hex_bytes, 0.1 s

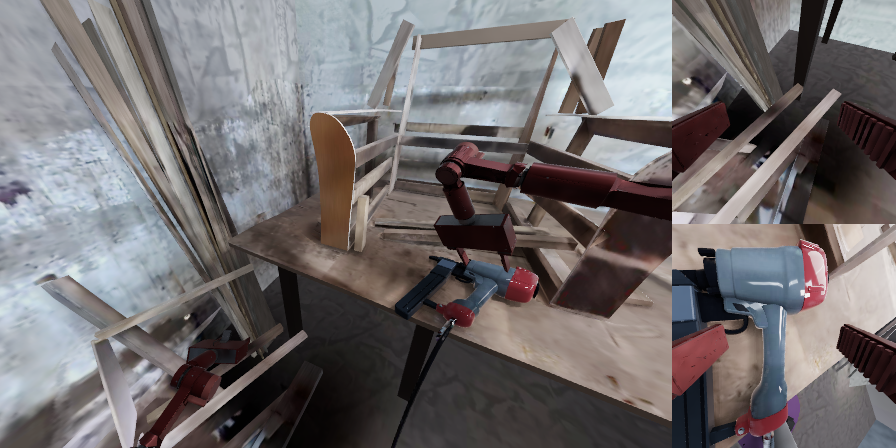R 415 381 476, 54 84 -2, 57 -39 -73, 92. L -393 801 522, 1 66 75, 100 2 -2, 92. Base. Head 0 28. Camera 512, 0 48 88, 100 0 0

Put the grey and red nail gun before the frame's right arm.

80080080080080080001F80080080080080080000083781680D800800
